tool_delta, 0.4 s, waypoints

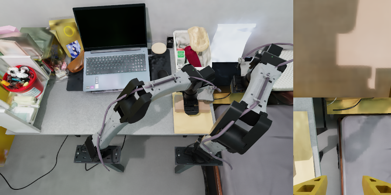R 390 669 381, 13 97 20, 99 -13 -4, 39. L 198 787 371, 20 98 -3, -3 -2 -100, 80. Camera 857, -2 89 46, 100 2 0

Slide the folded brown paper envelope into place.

R494509488499500498501 L508502518502498499490
